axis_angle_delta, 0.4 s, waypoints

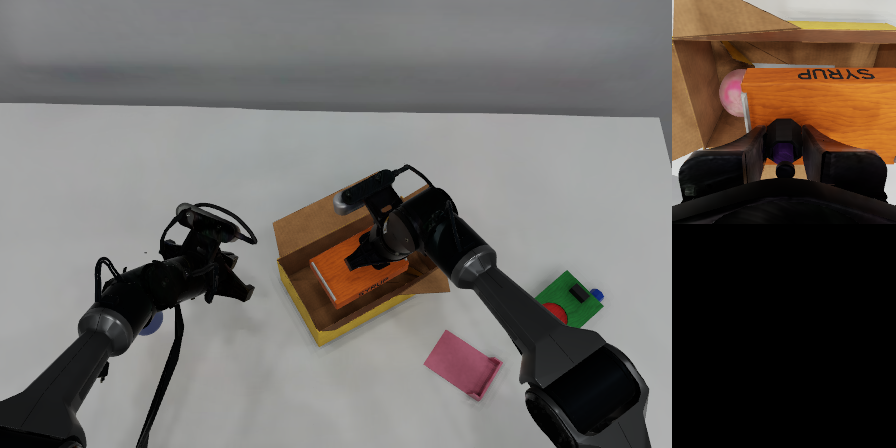R 396 -26 184, 23 15 -96, -53 85 0, 26. L 368 200 184, 49 -29 -82, 48 87 -2, 0. Camera 37 43 1065, 41 0 -91, 2 -100 1

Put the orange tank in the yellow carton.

right position: 0.2 1.0 -1.0; rotation: 0.39 -0.70 -0.59 1.4; gripper: 0.0
